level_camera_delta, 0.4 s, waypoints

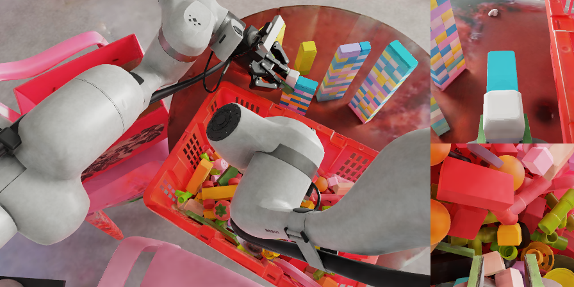R 151 773 186, 47 87 -12, 75 -47 -47, 36. L 146 703 432, 78 49 -38, -43 -1 -90, 24. Camera 878, -4 93 37, 100 4 0

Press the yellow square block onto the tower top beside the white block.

R512522489506494493499 L500504500501500501476
